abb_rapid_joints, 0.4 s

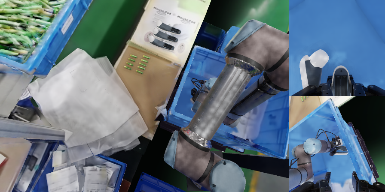R joints 86 -75 99 -97 -70 130, 502 -49 245, -27 35 -90, 64 -63 -44, 42. L joints 59 -23 130 -196 -89 25, 391 165 -213, 0 2 -100, 82 57 1, 33. Camera 103 494 903, 27 1 -96, 1 -100 -1
T_ROB_R: MoveAbsJ [86.1,-75.0,99.3,-97.1,-70.2,129.6], vmax, fine, tool0;
T_ROB_R: g_MoveTo 42.5;
T_ROB_L: MoveAbsJ [58.8,-23.4,129.9,-195.6,-88.7,25.2], vmax, fine, tool0;
T_ROB_L: g_MoveTo 33.0;

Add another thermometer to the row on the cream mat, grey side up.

T_ROB_R: g_MoveTo 42.4;
T_ROB_L: MoveAbsJ [58.8,-35.8,135.5,-188.8,-88.8,25.2], vmax, fine, tool0;
T_ROB_L: g_MoveTo 0.4;
